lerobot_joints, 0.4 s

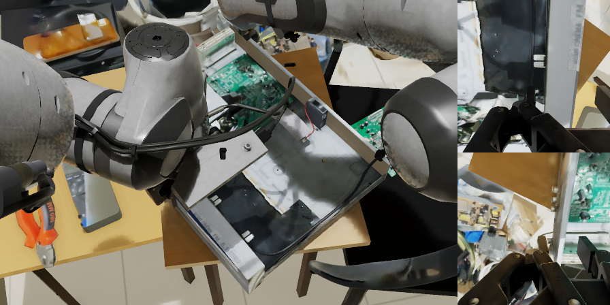R joints 22 50 0 -74 6 139 -22, 746 19 96, 21 17 -96, -63 78 0, 40. L joints -21 0 -3 -149 0 150 -64, 400 128 101, 0 0 -100, -63 78 0, 68. Camera -6 29 884, 51 4 -86, 1 -100 -4
{"right_j1.pos": 22.4, "right_j2.pos": 50.4, "right_j3.pos": 0.3, "right_j4.pos": -74.0, "right_j5.pos": 6.5, "right_j6.pos": 139.4, "right_j7.pos": -21.8, "right_grip.pos": 45, "left_j1.pos": -20.9, "left_j2.pos": 0.4, "left_j3.pos": -2.9, "left_j4.pos": -149.3, "left_j5.pos": 0.0, "left_j6.pos": 149.7, "left_j7.pos": -63.9, "left_grip.pos": 77}

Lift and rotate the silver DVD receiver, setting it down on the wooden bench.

{"right_j1.pos": 22.7, "right_j2.pos": 52.8, "right_j3.pos": 0.3, "right_j4.pos": -72.0, "right_j5.pos": 6.4, "right_j6.pos": 140.0, "right_j7.pos": -21.6, "right_grip.pos": 45, "left_j1.pos": -21.0, "left_j2.pos": 2.9, "left_j3.pos": -2.9, "left_j4.pos": -149.5, "left_j5.pos": 0.3, "left_j6.pos": 152.2, "left_j7.pos": -64.4, "left_grip.pos": 76}
